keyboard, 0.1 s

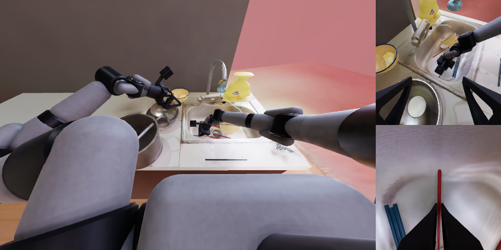R 86 595 475, -34 94 1, 4 1 100, 7. L -62 275 438, 72 57 38, 47 0 -88, 89. Base. Camera 459, 0 72 69, 100 0 0

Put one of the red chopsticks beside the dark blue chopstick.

R> w1 x7
